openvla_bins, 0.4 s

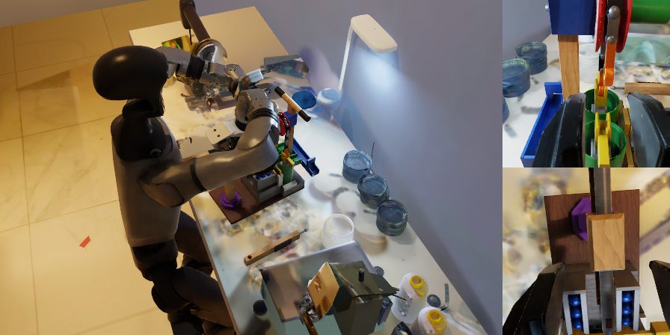R -39 -17 1181, -22 72 66, -48 -67 57, 49. L 43 -121 1245, 52 72 -45, -85 39 -36, 23. Camera 1028, 0 -67 -75

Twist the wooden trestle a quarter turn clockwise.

125 131 132 126 123 119 156 128 128 128 128 128 128 68
